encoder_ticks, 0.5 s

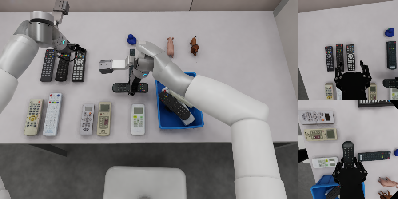R joints 79 8 -93 -59 26 45 58, 508 28 63, 1 26 -97, 100 -3 0, 42. L joints -91 34 104 -48 -127 55 30, 647 260 114, 34 0 -94, -2 -100 -1, 71. Camera 148 -5 849, 36 -5 -93, -4 -100 3
2944,2135,989,1374,2349,2564,2704,42,1017,2435,3231,1497,600,2679,2394,71

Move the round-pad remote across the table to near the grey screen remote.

2897,2108,980,1430,2340,2524,2676,0,1017,2435,3231,1497,600,2679,2394,72
